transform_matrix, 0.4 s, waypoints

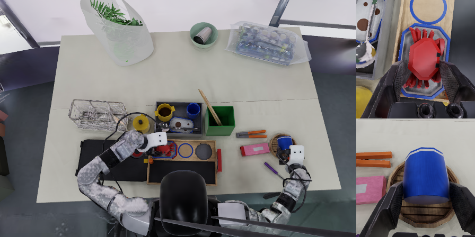R 257 -428 34, 85 -5 -52, -2 -100 7, 55. L 263 76 68, 4 -53 -84, -100 -8 0, 45. Camera -26 20 1103, 37 -1 -93, -3 -100 0
right matrix: 0.527 -0.022 0.850 0.257 0.044 -0.998 -0.053 -0.428 0.849 0.065 -0.525 0.034; gripper: 0.055
left matrix: 0.071 -0.997 0.040 0.263 -0.842 -0.081 -0.534 0.076 0.535 0.004 -0.845 0.068; gripper: 0.045

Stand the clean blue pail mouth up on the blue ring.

right matrix: 0.526 -0.015 0.850 0.258 0.052 -0.997 -0.049 -0.425 0.849 0.070 -0.524 0.057; gripper: 0.014
left matrix: 0.064 -0.997 0.039 0.262 -0.840 -0.075 -0.538 0.087 0.539 0.002 -0.842 0.087; gripper: 0.044
